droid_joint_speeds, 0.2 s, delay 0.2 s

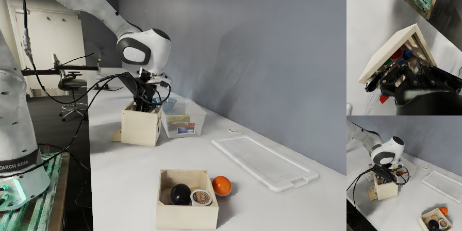R joints 9 -10 -7 -142 26 123 -32, 417 98 112, -13 39 -91, -30 86 41, 33. Camera 225 -662 366, 40 86 -32, 91 -41 3

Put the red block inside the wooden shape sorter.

[-0.02, 0.26, 0.05, 0.37, -0.07, 0.05, 0.45, 0.37]
